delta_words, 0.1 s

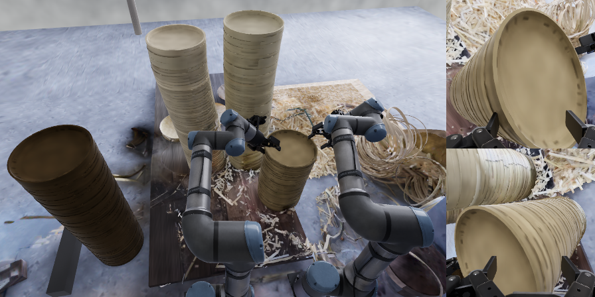R 449 899 857, -58 81 7, 78 58 -24, 87. L 236 899 805, 70 72 5, 68 -63 -37, 88. Camera 1320, 0 74 67, 100 0 0

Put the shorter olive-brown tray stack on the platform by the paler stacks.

R down 5 L left 1 down 4 tipaway 0 close 1
